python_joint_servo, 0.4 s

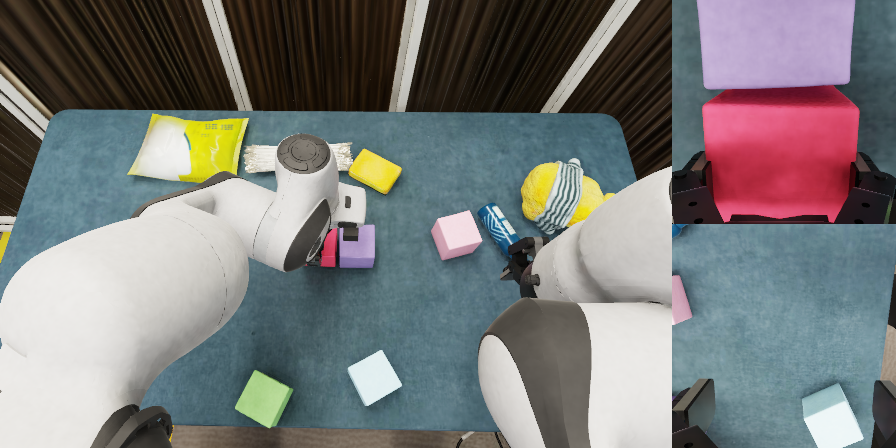R joints 1 -41 -1 -153 0 113 44, 336 -251 310, 2 0 -100, -100 -3 -2, 85. L joints -25 24 1 -123 0 147 24, 526 19 65, 1 0 -100, -100 5 -1, 61. Camera 225 -29 858, 39 1 -92, 0 -100 -1
right.servo_j([0.014, -0.715, -0.015, -2.671, -0.009, 1.979, 0.766])
right.gripper.move(0.085)
left.servo_j([-0.434, 0.420, 0.019, -2.139, -0.003, 2.567, 0.420])
left.gripper.move(0.061)

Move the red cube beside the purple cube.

left.servo_j([-0.441, 0.448, 0.018, -2.114, -0.014, 2.560, 0.396])
left.gripper.move(0.040)
